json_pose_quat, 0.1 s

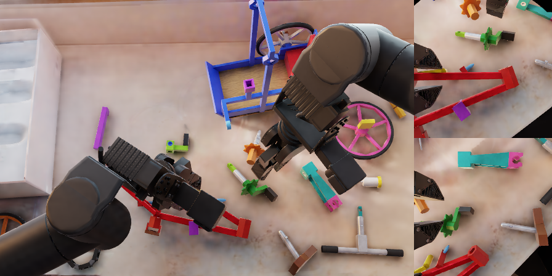R 380 -60 74, -14 21 -97, -57 78 25, 32. L 340 87 60, 6 -21 -98, -83 53 -16, 27. Camera 159 0 909, 32 6 -94, 2 -100 -6
{"right": {"position": [0.380, -0.060, 0.074], "rotation": [0.036, 0.308, -0.943, -0.123], "gripper": 0.032}, "left": {"position": [0.340, 0.087, 0.060], "rotation": [0.024, 0.474, -0.874, 0.107], "gripper": 0.027}}

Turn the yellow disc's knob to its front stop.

{"right": {"rotation": [0.035, 0.309, -0.943, -0.123], "gripper": 0.033}, "left": {"position": [0.340, 0.085, 0.054], "rotation": [0.023, 0.473, -0.874, 0.109], "gripper": 0.028}}
